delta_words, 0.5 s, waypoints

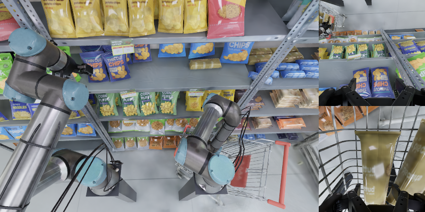R 279 1573 473, -30 88 -38, 92 15 -37, 71. L -343 569 521, 1 89 45, -100 1 1, 88. Camera 877, 1 85 53, 100 -1 0

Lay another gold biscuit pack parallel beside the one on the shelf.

R down 2 tipaway 1 cw 1 close 13
